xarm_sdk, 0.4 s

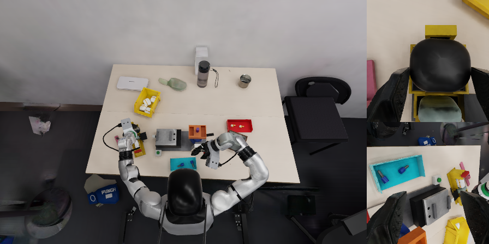R 205 -59 230, -19 65 -74, 14 76 64, 56. L 416 299 69, 62 17 -76, 28 -96 1, 62. Camera 2 0 1058, 41 0 -91, -4 -100 -2
right.set_servo_cartesian([204.9, -59.2, 229.7, 139.1, -13.5, -179.2])
right.set_gripper_position(579)
left.set_servo_cartesian([415.7, 299.4, 68.8, 179.2, -40.2, 16.5])
left.set_gripper_position(643)

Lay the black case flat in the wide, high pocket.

right.set_servo_cartesian([204.9, -59.3, 229.5, 139.2, -13.5, -179.2])
right.set_gripper_position(586)
left.set_servo_cartesian([414.6, 300.2, 59.1, 179.2, -40.0, 16.7])
left.set_gripper_position(525)
